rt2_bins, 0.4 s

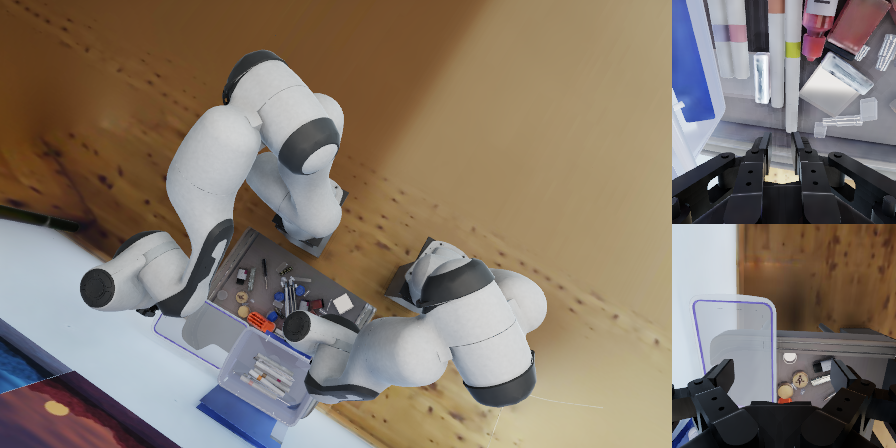R 347 -400 225, 0 0 -100, -100 1 0, 85. L 302 39 54, 14 33 -93, -99 0 -15, 19. Camera 139 -35 1259, -14 -8 -99, -49 87 0

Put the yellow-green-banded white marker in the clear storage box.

0 128 128 128 128 128 128 0 128 130 121 128 129 127 199
